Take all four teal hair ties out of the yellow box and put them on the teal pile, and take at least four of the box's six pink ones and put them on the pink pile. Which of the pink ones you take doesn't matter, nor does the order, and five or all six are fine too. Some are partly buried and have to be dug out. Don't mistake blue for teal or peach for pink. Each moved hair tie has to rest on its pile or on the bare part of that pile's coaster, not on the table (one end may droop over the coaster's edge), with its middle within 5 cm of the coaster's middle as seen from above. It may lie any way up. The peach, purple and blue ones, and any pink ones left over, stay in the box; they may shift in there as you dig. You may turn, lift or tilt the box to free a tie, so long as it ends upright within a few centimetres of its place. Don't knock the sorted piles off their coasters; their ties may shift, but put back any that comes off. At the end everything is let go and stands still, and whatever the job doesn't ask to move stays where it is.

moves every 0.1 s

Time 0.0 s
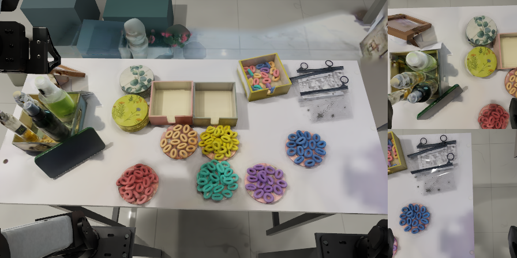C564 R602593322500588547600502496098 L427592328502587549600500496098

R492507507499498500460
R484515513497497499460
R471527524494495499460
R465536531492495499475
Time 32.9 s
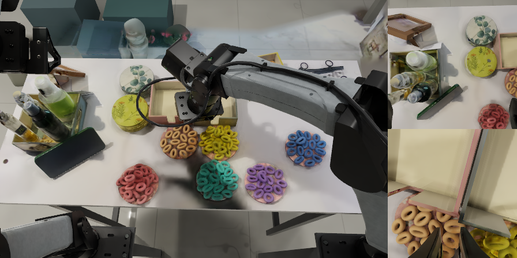C564 R494655331479597514596517523017 L427592328502587549600500496098

R546481547505489502500
R546481546505489502500
R546482546505489501500
R545482548505489501500
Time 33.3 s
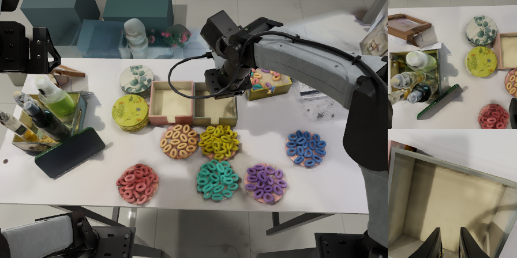C564 R515654350482597516595514527017 L427592328502587549600500496098

R543482552505489502500
R540487551505490501500
R540494547504490500500
R530499538503490501500
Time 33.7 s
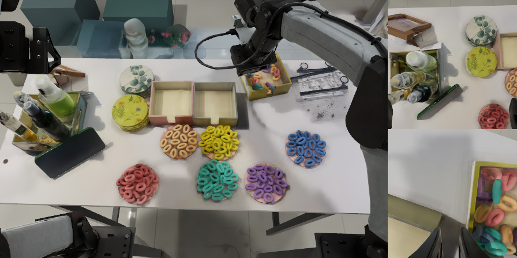C564 R529653364483597519595511531017 L427592328502587549600500496098

R523500532503491502500
R515506524502492503500
R511510520502494503500
R505506513502495503500
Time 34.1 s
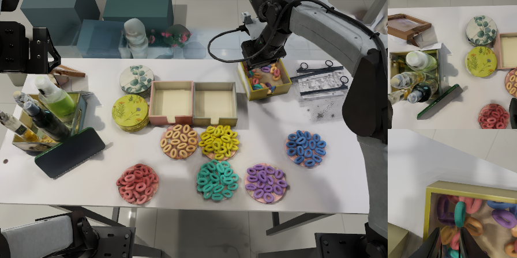C564 R537657372484597518593509535017 L427592328502587549600500496098

R500498509502496504500
R497492506502496504500
R496492505502497504500
R496492505502497504500
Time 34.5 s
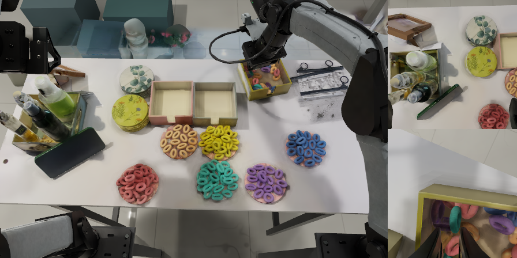C564 R537659374483597519593509536017 L427592328502587549600500496098

R497492505501497504500
R498492505501498503500
R499494504
hold
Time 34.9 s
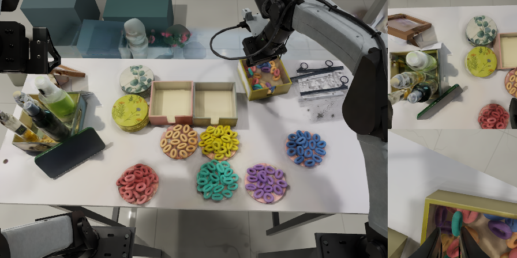C564 R537657375480596520592511538017 L427592328502587549600500496098

hold
hold
hold
hold
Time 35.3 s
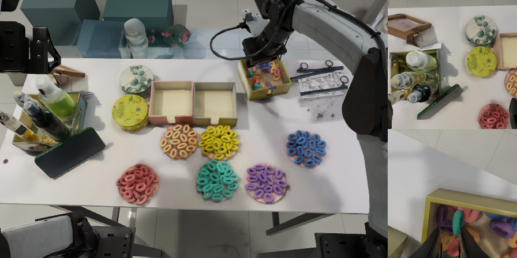C564 R537657375480596519592512539017 L427592328502587549600500496098

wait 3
R501506500499501499500
R502511501498502498500
R503513500498502498500
R503513500498502498500
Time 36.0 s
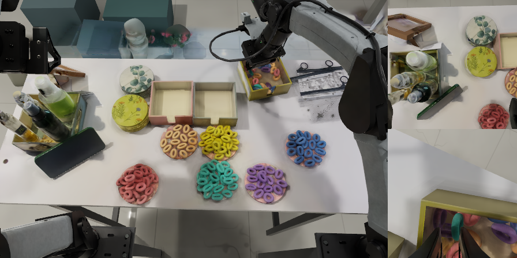C564 R537660375480596517592512538017 L427592328502587549600500496098

R503511500
R502511501499502498500
R502511501
R502511501499502498500
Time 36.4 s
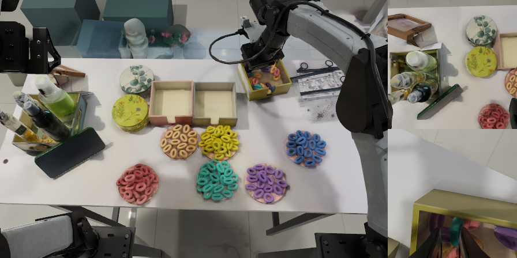C564 R537663374481597515592512538017 L427592328502587549600500496098

R502510501
R501507502500501499500
R502505501
R502504501
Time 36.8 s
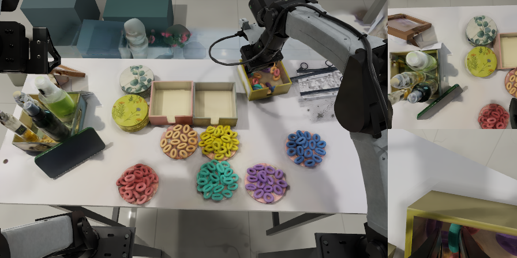C564 R537664375481597515592512538017 L427592328502587549600500496098

R502503501500501499495
R502503501500502499495
R502503501500501499495
R501502501500501499495
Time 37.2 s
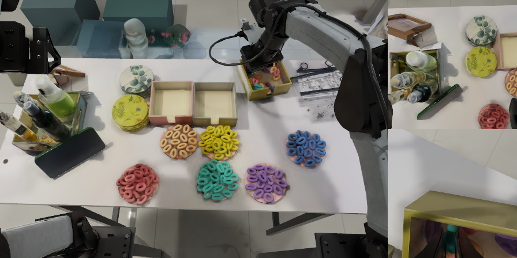C564 R537665375482597515592512538010 L427592328502587549600500496098

R501502501
hold
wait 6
R500494500501500500495
R499487501503500500495
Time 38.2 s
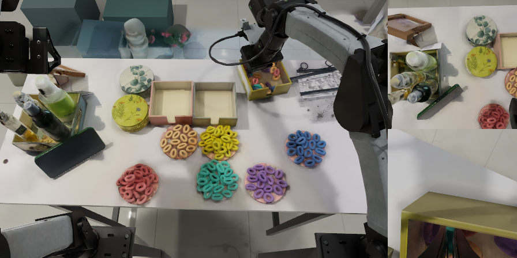C564 R537665375482597515592511537008 L427592328502587549600500496098

R500476501505500501495
R499465501506500502495
R498455494506501501495
R496445488506502500507
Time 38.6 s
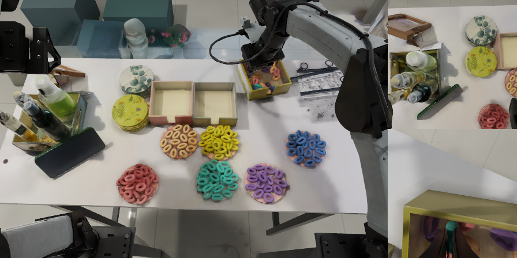C564 R538664375483597516592510537007 L427592328502587549600500496098

R492444473501503496500
R487451460497504492500
R482461462496503492500
R483464472499504494500
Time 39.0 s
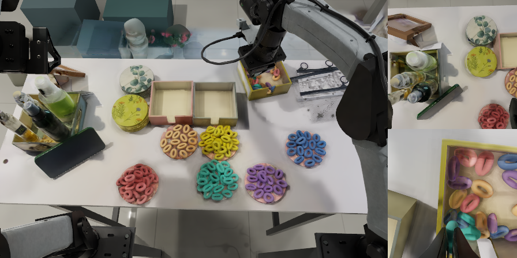C564 R535653362494600508594503533007 L427592328502587549600500496098

R490467488503504498500
R496473497505503500500
R498477500505501501500
R498478499504500502500
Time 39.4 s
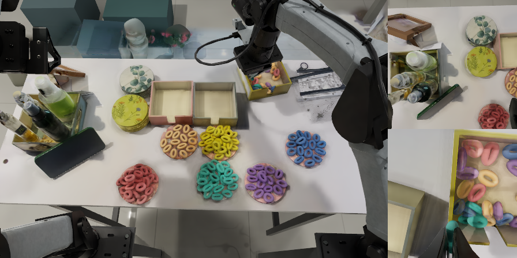C564 R534651361497600508595500531007 L427592328502587549600500496098

R497478499504500502500
R497478499504500503500
R498479500504500503500
R498483500503500502500
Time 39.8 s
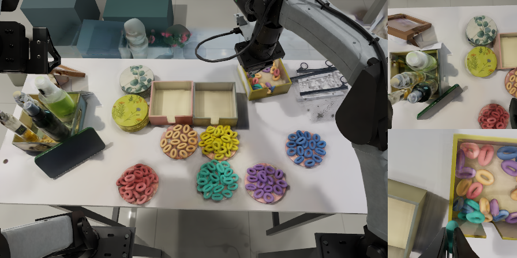C564 R534647361496599511595500530007 L427592328502587549600500496098

R498492498
R499500499
R499504498
R499503499
R499503498
R499503499
R499503499
R499503499
R499503499
R499503499
R499503499
R500503499
R500503499
R500503499
R500503499
R500503499
R500503500
R497503488499496499500
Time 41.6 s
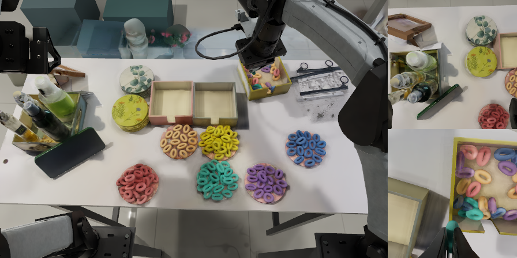C564 R534645360496599512595501530007 L427592328502587549600500496098

R493504476499492499500
R487503457499486499500
R481493446501481500500
R479487439502478501500
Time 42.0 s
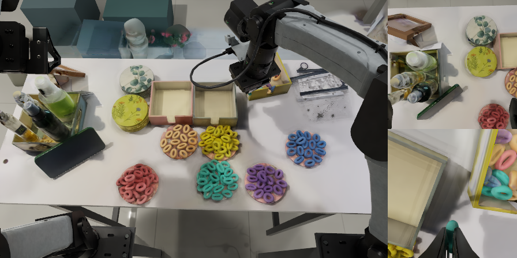C564 R530650345497600507591500542007 L427592328502587549600500496098

R479489438502476501500
R481494437501476500500
R481498437500476500500
R481499437500476500500
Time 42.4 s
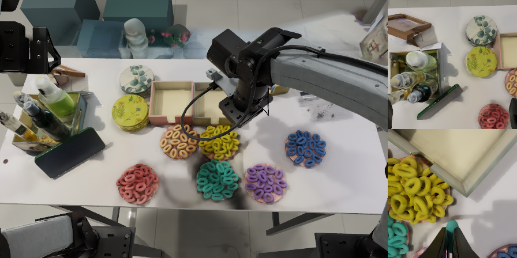C564 R523649326497600506579499561007 L427592328502587549600500496098

R481498438500477501500
R481498438499477501500
R481498439499478501500
R484503450500482501500
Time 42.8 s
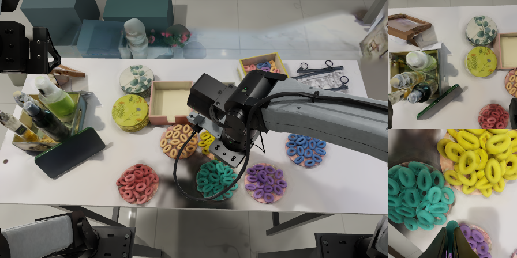C564 R516650302497600503559500581007 L427592328502587549600500496098

R488508460500485501500
R494517475500492501500
R497524483500496501500
R500523490
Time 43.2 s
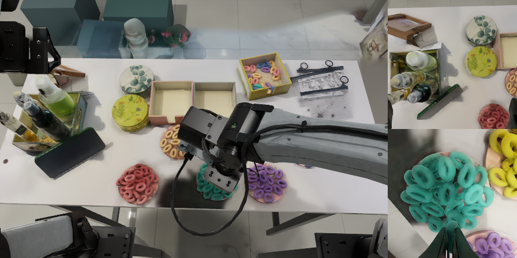C564 R512656293495600503551500586007 L427592328502587549600500496098

R502521493
R503514496
R503509497
R503507498499500499514
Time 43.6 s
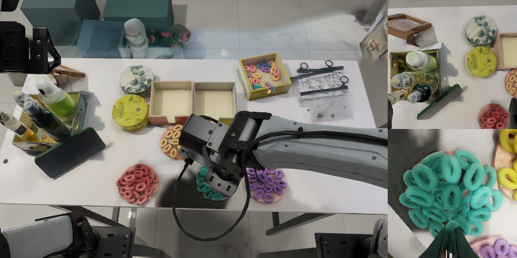C564 R512658292495600503551500586007 L427592328502587549600500496098

R502506498499500499508
R503506498
R503506498
R502506498
